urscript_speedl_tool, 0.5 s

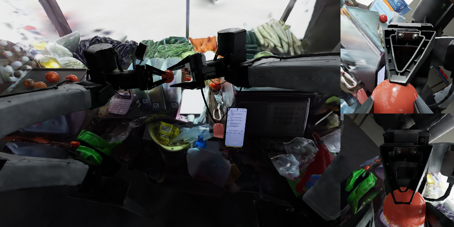R -13 282 378, -99 10 -8, -13 -69 71, 49. L -34 282 383, 98 10 16, 18 -71 -68, 31. Camera 651, -6 77 64, 100 7 0

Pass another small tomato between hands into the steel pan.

speedl(in_tool([0.000, 0.000, 0.005, 0.01, 0.00, 0.00]), a=5) # right
rq_move(147) # right
speedl(in_tool([-0.002, -0.001, 0.000, 0.00, 0.00, 0.00]), a=5) # left
rq_move(183) # left
